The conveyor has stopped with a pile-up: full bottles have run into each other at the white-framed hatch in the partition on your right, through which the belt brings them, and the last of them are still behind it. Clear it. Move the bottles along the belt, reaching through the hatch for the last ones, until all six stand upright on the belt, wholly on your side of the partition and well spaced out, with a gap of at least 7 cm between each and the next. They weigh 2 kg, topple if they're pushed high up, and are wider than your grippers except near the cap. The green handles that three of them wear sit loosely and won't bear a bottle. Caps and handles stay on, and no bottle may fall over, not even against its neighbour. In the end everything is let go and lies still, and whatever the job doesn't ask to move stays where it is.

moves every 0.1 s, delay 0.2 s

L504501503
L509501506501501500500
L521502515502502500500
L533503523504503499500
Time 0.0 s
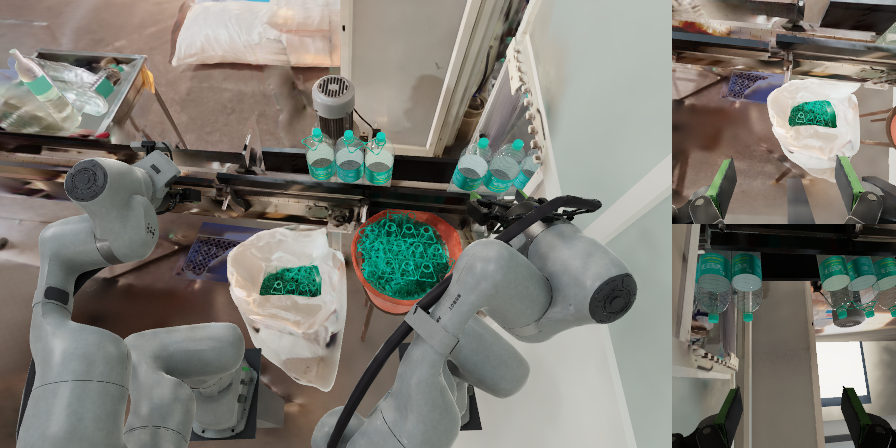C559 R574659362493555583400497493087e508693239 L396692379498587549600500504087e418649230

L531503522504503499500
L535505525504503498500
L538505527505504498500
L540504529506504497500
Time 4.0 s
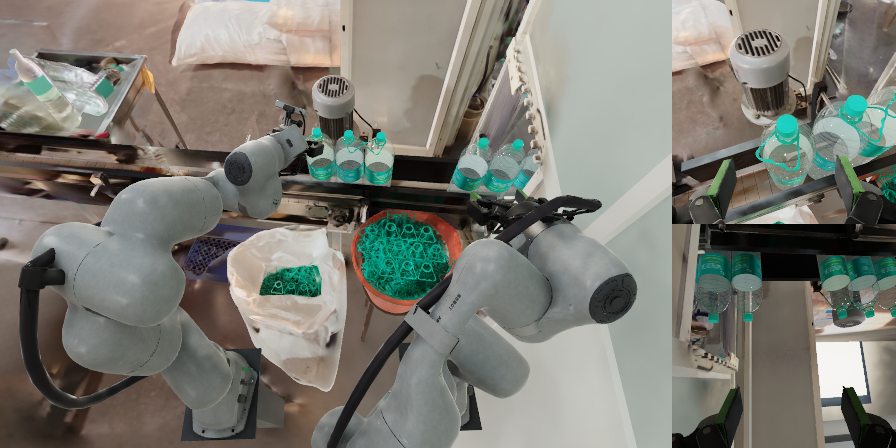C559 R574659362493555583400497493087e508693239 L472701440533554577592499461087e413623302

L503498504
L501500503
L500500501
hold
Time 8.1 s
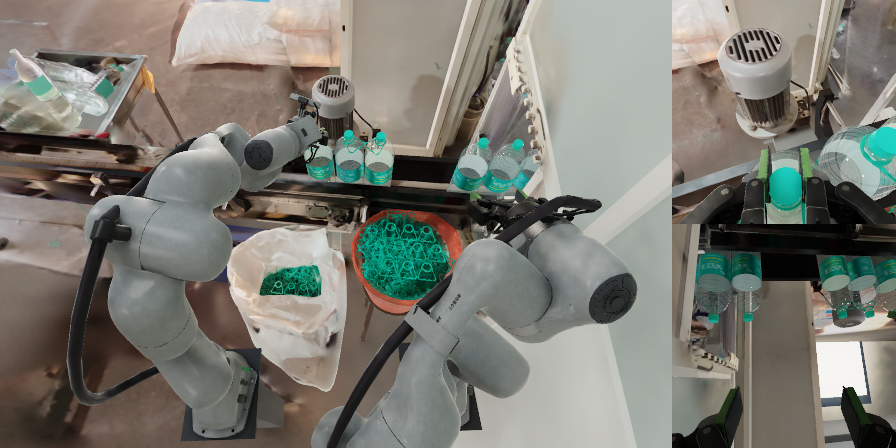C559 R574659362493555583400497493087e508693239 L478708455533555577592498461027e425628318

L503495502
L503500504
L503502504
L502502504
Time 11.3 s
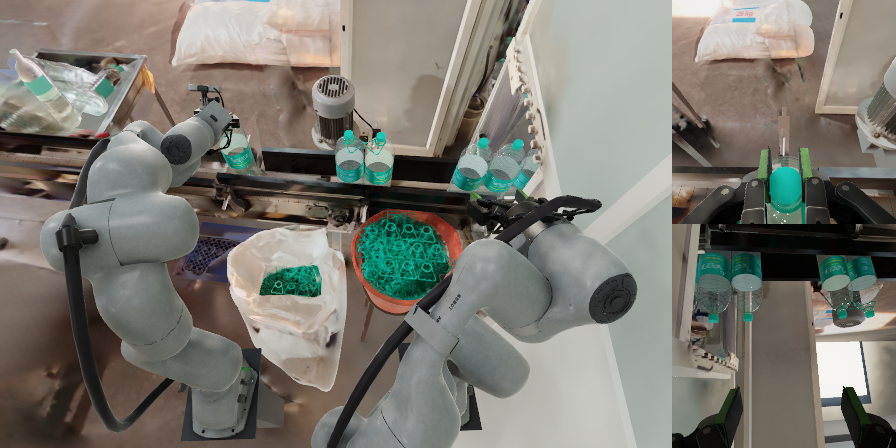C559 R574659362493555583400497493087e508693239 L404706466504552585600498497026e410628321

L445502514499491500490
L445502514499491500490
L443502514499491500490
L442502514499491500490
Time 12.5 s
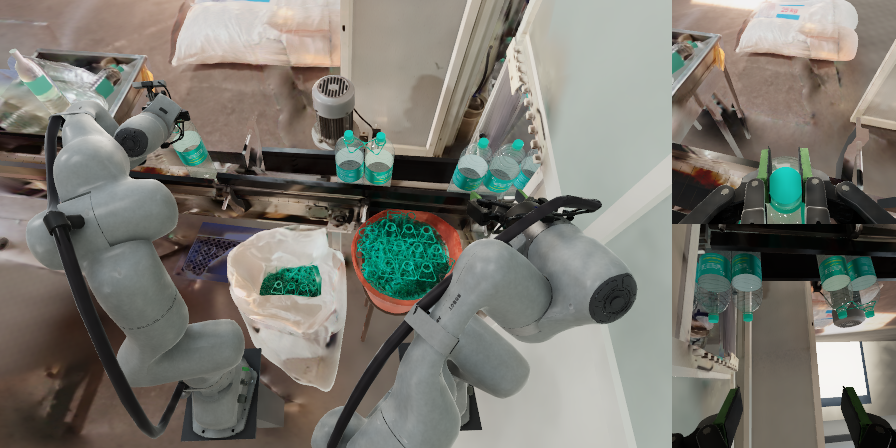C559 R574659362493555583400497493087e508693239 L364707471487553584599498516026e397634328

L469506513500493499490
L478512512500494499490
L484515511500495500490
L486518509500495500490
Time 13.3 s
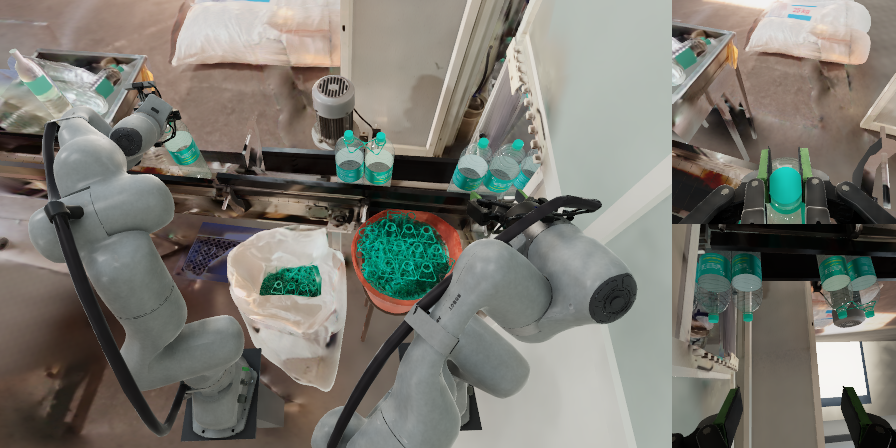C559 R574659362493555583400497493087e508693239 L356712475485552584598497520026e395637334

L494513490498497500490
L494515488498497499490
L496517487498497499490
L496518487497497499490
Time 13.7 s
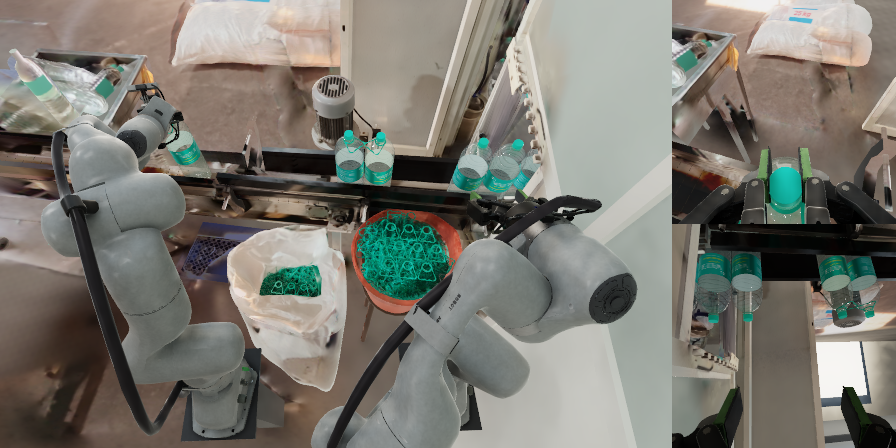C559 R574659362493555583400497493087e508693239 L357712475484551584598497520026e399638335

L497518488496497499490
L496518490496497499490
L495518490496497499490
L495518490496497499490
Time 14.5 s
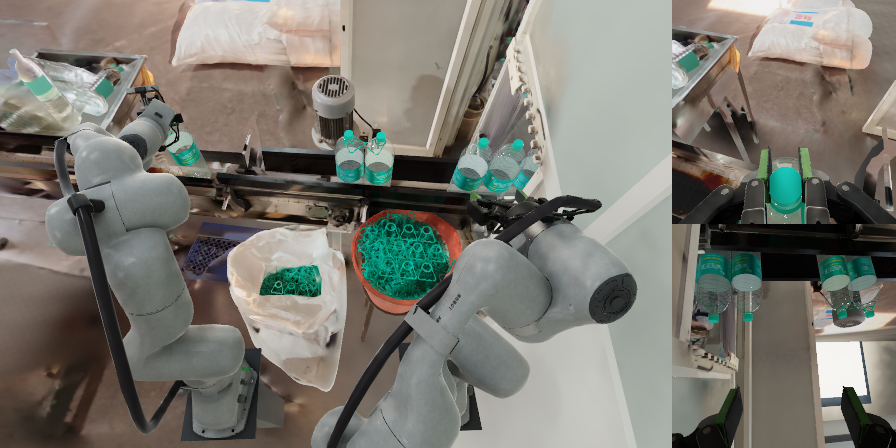C559 R574659362493555583400497493087e508693239 L357712474483550585598497521026e401637335

L500516494496499500490
L499516495496499500490
L499516495496499500490
L499516496496499500490
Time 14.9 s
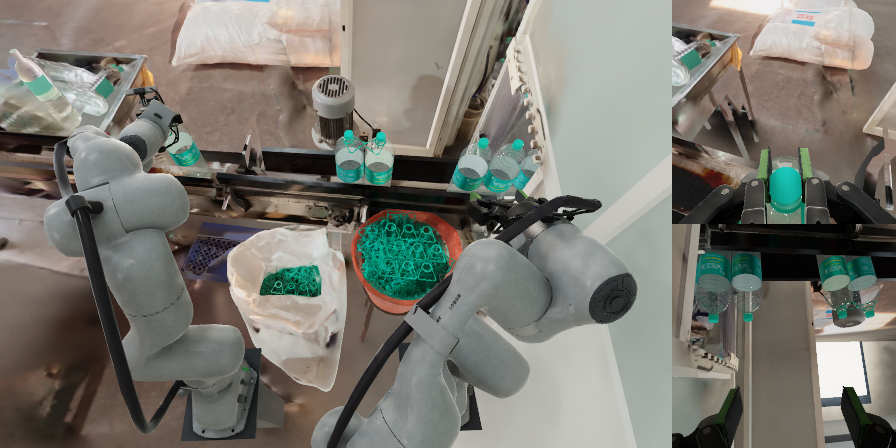C559 R574659362493555583400497493087e508693239 L356712473482550585597497522026e401637335

L499516496496499500490
L499516496497499499490
L499516496497500499490
L499516496
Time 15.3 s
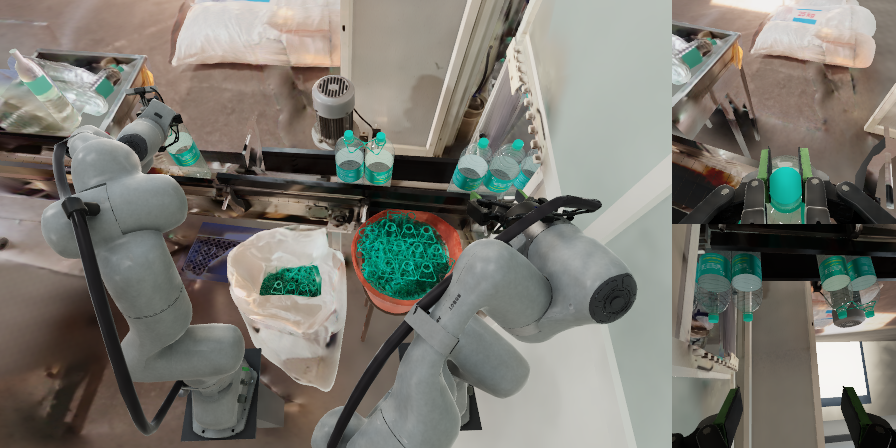C559 R574659362493555583400497493087e508693239 L356712473482551584597497523026e400636334

L499516496
L499516496
L499516496497500500490
L499516496497500500490
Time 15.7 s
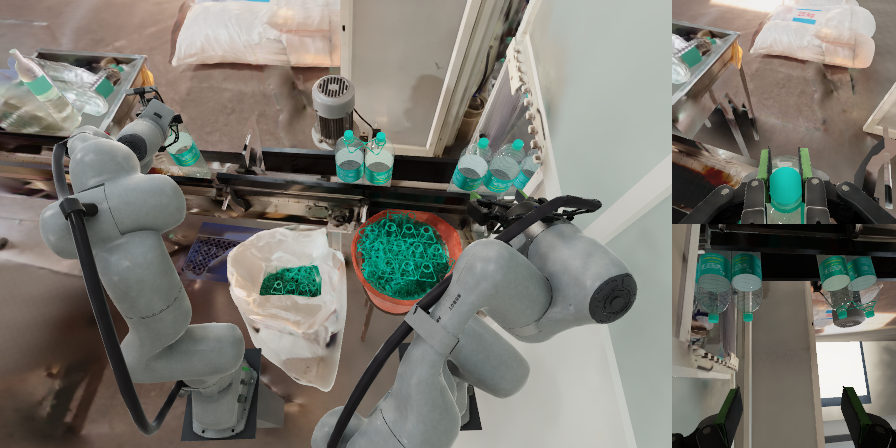C559 R574659362493555583400497493087e508693239 L356712473482551584597496523026e400636334

L499512497498500500540
L500508497498500500540
L500504498499500500540
L501498500500501501540
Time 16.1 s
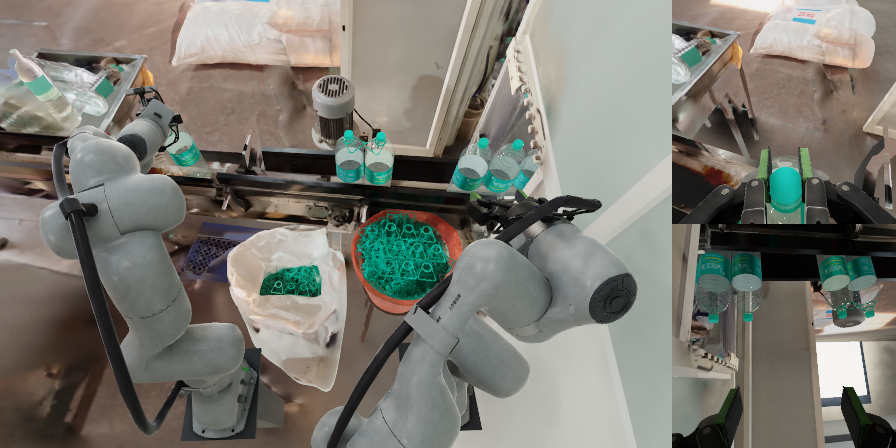C559 R574659362493555583400497493087e508693239 L356713472482552584597496523034e400636334

L501492497502501501540
L501490492502501501530
L505489478502501501518
L508487466502501501506
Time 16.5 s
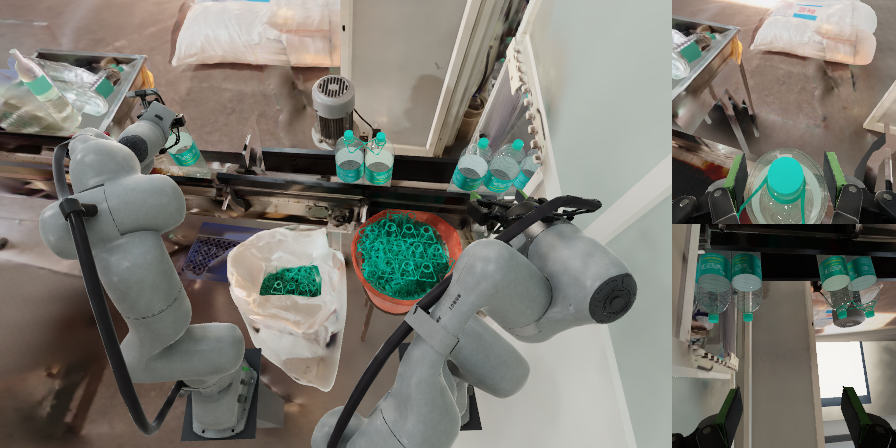C559 R574659362493555583400497493087e508693239 L357714471482552583597496523082e400635332

L508488469
L517487467502502500500
L524485468502504500500
L528485469502504500500
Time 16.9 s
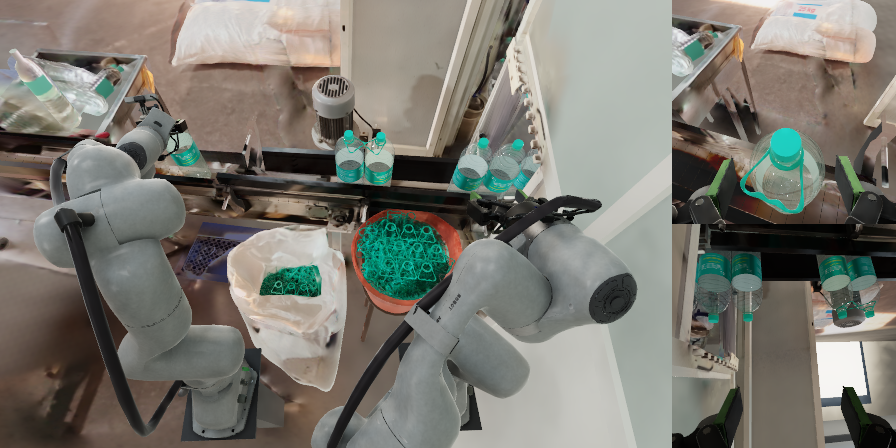C559 R574659362493555583400497493087e508693239 L359713462482553583597497522087e402632326

L534485474502505500500
L539485478503506500500
L540486483502506500500
L542486488502506500500
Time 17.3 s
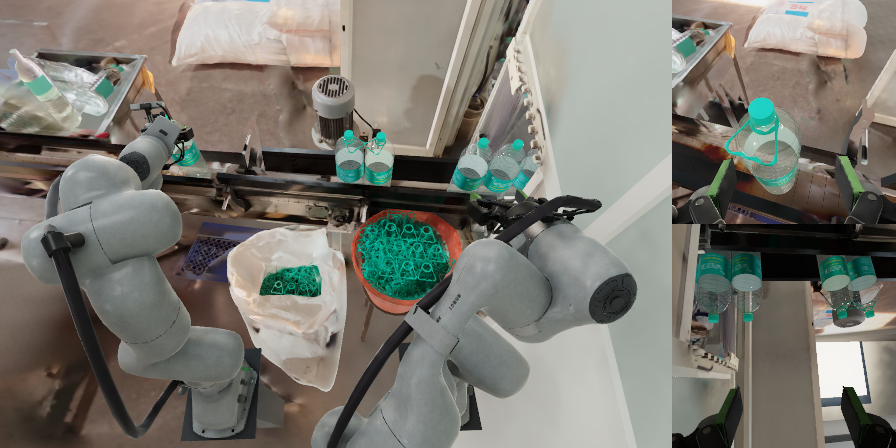C559 R574659362493555583400497493087e508693239 L369711454487553584598497517087e404628317

L542486491502506500500
L540486493502506500500
L542486495502506500500
L543486495502507500500
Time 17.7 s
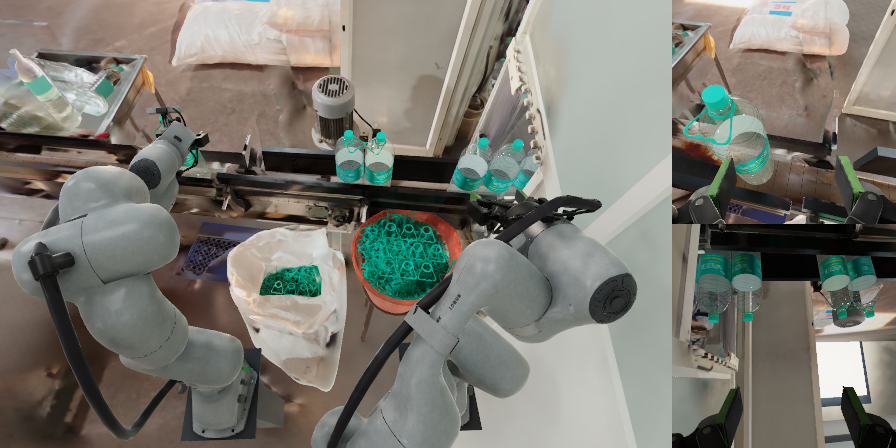C559 R574659362493555583400497493087e508693239 L383711450493553585599497510087e406625310

L542485496502507500500
L542485496502507500500
L541484497502507500500
L540484498502507500500
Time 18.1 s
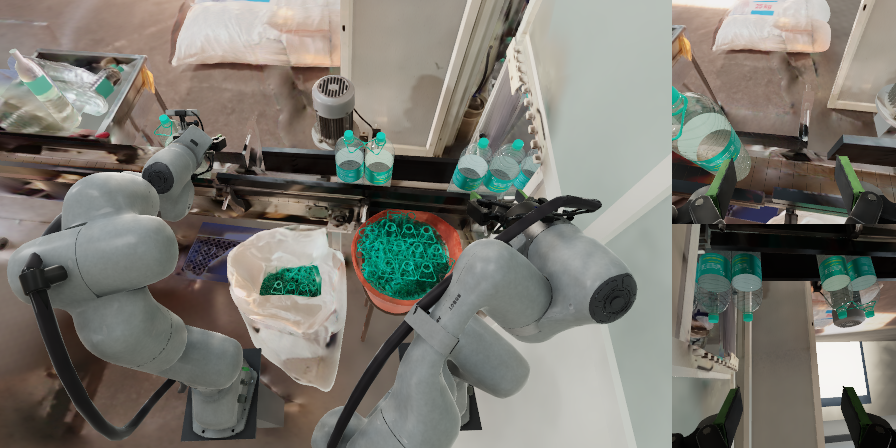C559 R574659362493555583400497493087e508693239 L397710447500553585600497502087e407624306

L541484498502507500500
L542484498503507500500
L541484498503507500500
L542484498502508500500
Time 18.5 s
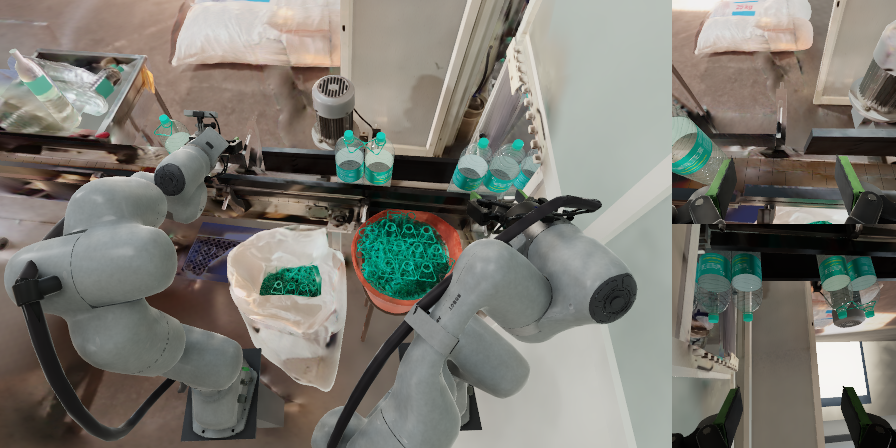C559 R574659362493555583400497493087e508693239 L411709445507553584600498493087e408624303

L542484499502508499500
L541483499502508499500
L543483499502508499500
L545484499502509499500
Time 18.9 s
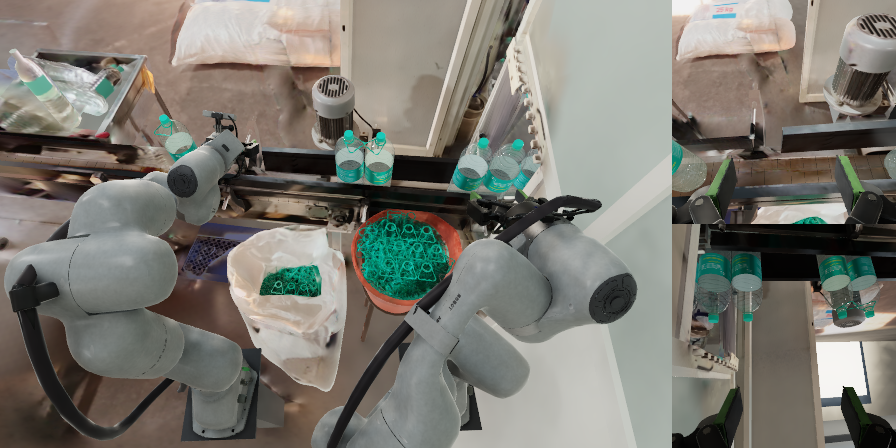C559 R574659362493555583400497493087e508693239 L425708443514553583599499484087e408623301

L544484499502508499500
L544484499502508498500
L545484499502508498500
L544484500502507498500
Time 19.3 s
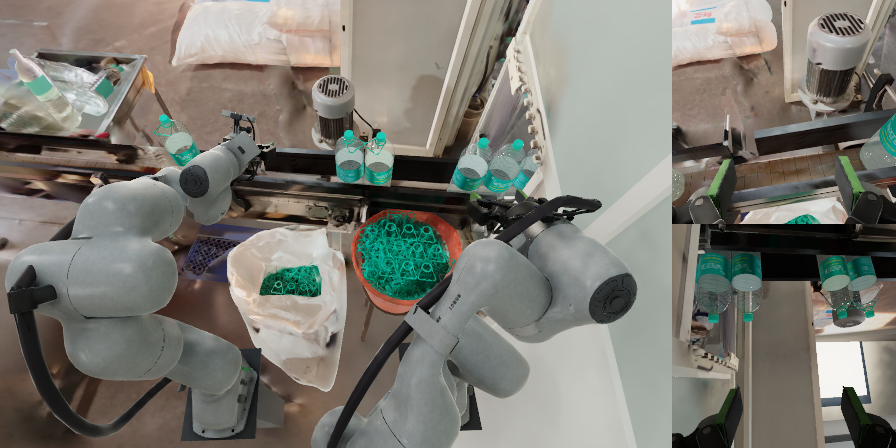C559 R574659362493555583400497493087e508693239 L439707440521554582597500475087e409623299

L545484500501507498500
L546483501501507498500
L545482503501506497500
L546480505502506497500
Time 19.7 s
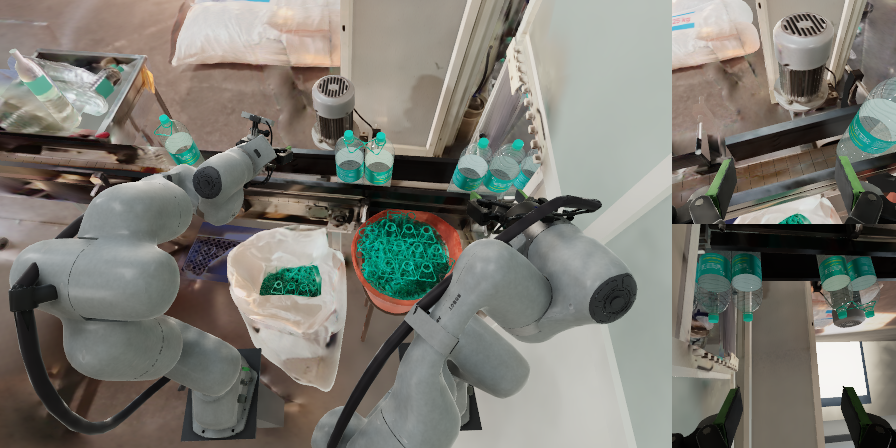C559 R574659362493555583400497493087e508693239 L452707437529554579594500466087e410623299

L547480506502506497500
L547481507502506498500
L548482508502505498500
L549482509501505497500
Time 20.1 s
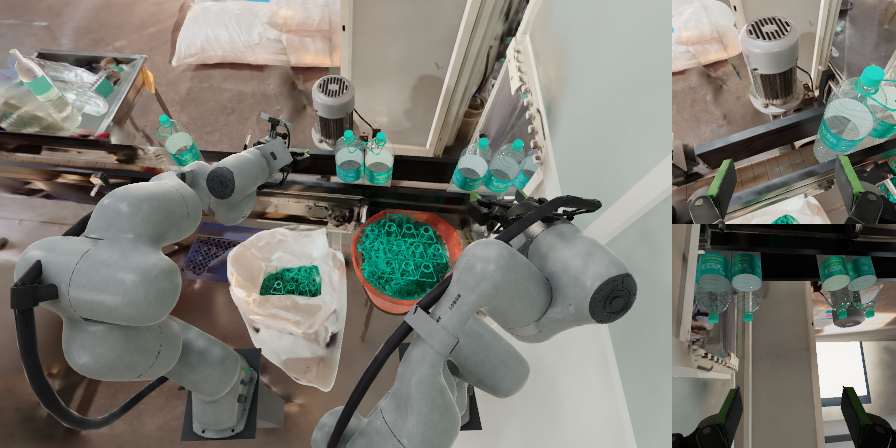C559 R574659362493555583400497493087e508693239 L466705434535554577591500458087e412623299

L548483511501504497500
L546484515501503497500
L544486518501502497500
L540488521501502496500
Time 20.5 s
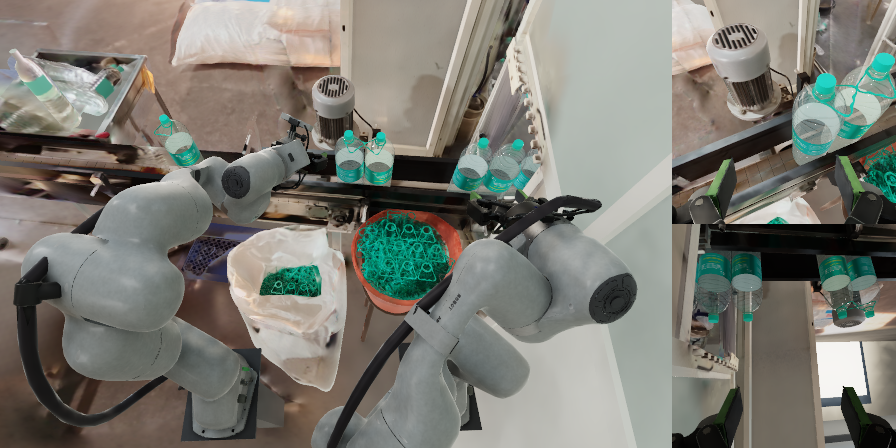C559 R574659362493555583400497493087e508693239 L479703430540555574588501452087e413623299

L535490524502502497500
L528492526502501497500
L525493528501500497500
L522493528502500497500
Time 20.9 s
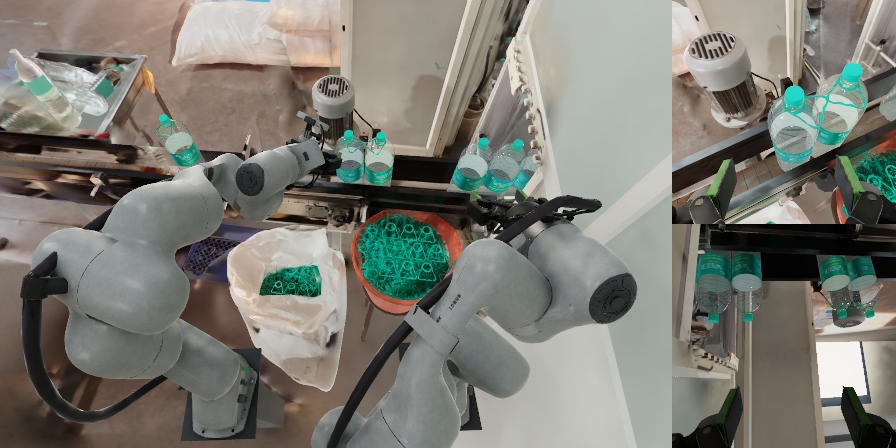C559 R574659362493555583400497493087e508693239 L488702430542554572586501449087e416623300

L519492529502499497500
L517492529502499497500
L517492528502499497500
L516492529502499497500
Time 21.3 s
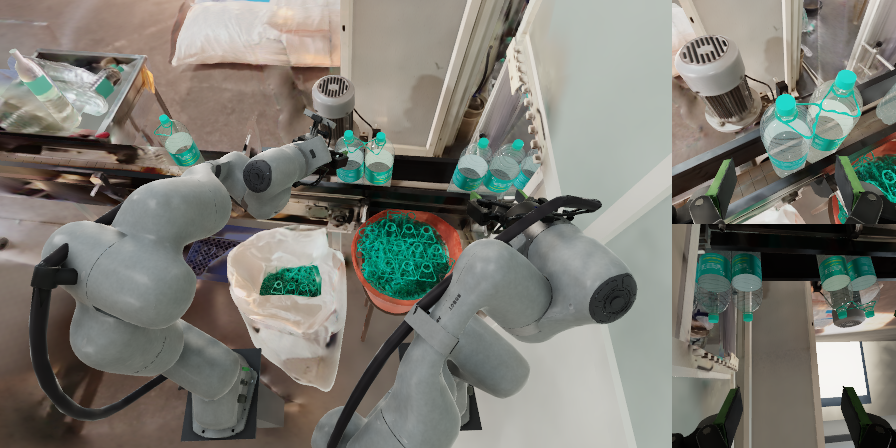C559 R574659362493555583400497493087e508693239 L491702432543554572586500449087e417624302

L515492528502499497500
L513492526502499497500
L511493524501499497500
L509493522
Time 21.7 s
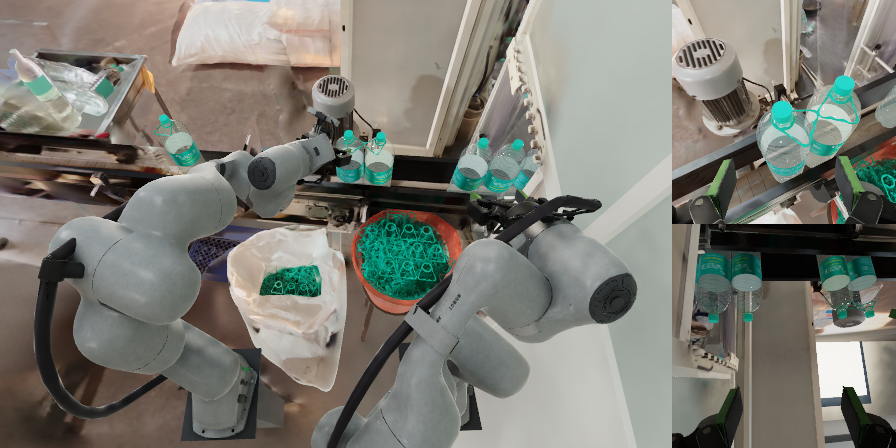C559 R574659362493555583400497493087e508693239 L493702433543554572586500448087e419624304

L509492521501499497500
L508493519
L506494516
L504494511
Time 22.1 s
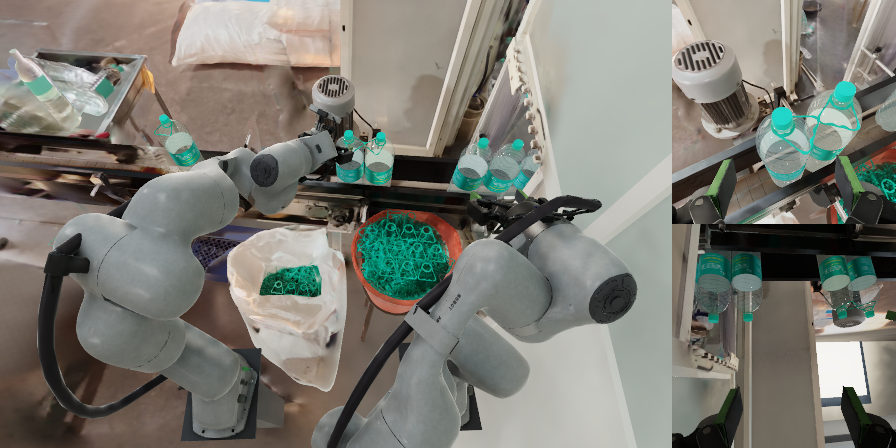C559 R574659362493555583400497493087e508693239 L495701436543554572586499449087e420624306

L503495505
L501495500
L500496497
L499497497
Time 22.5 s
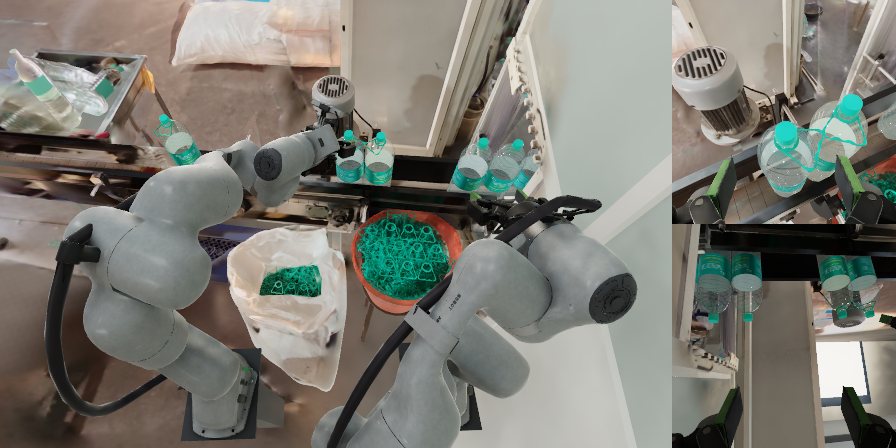C559 R574659362493555583400497493087e508693239 L496701440544553573586499449087e421625309

L498498497
L498498497
L498499497
L498500497
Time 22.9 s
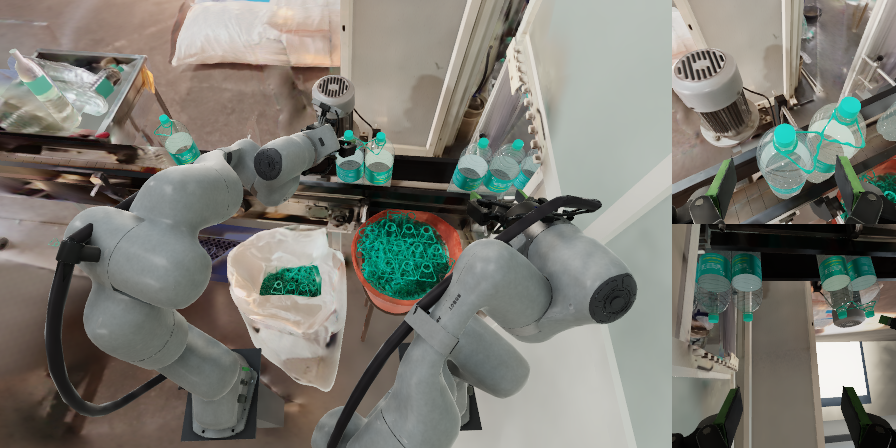C559 R574659362493555583400497493087e508693239 L496700440544553573586498449087e421625309

L498500497
L498500497
L498500497
L498500497
L498500497
L498500497
L498500497
L498499498
L499499499
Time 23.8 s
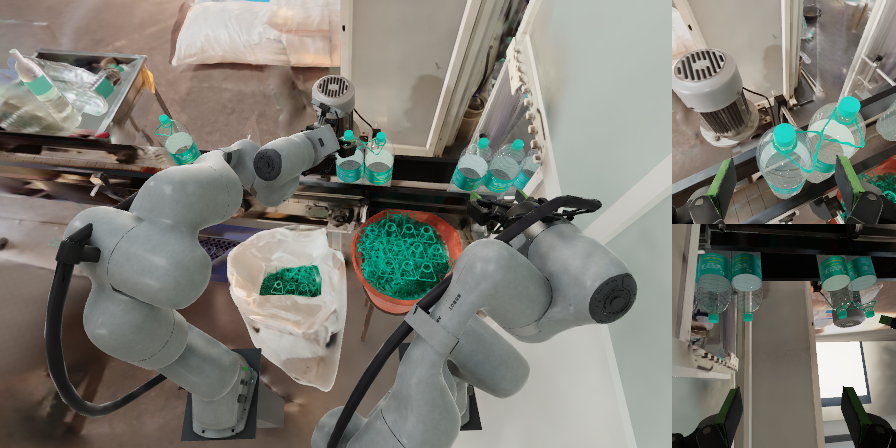C559 R574659362493555583400497493087e508693239 L496700439544553573586498449087e421625309

hold
hold
hold
hold
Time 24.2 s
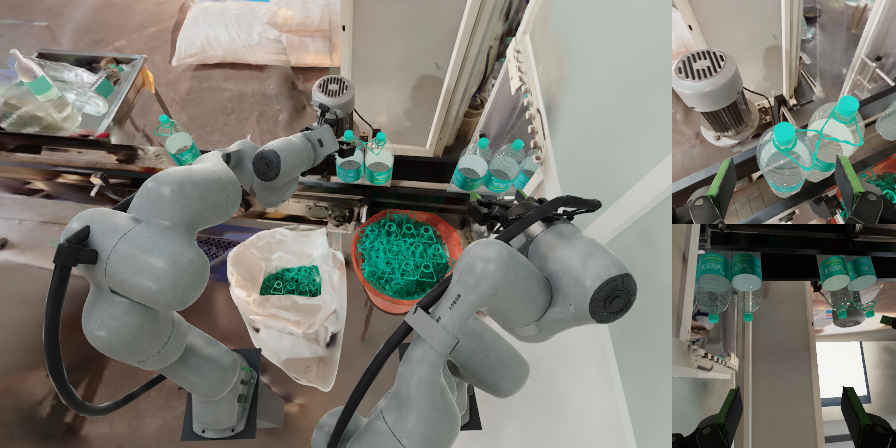C559 R574659362493555583400497493087e508693239 L496700439544552573586498449087e420625308

L506509512500500501478
L512517523500500501478
L516523531500500501478
L523528541501500501476
L528530548501501500483
